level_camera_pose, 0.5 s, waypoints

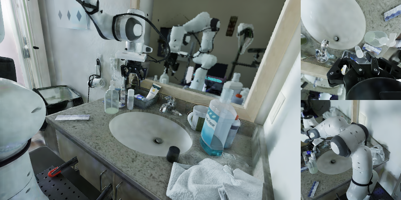R -65 239 764, 3 100 4, -98 2 22, 64. Camera 403, 4 39 92, 99 -11 0
R484560441503600504402502522064

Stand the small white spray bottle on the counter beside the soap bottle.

R481563448501600500403501523064
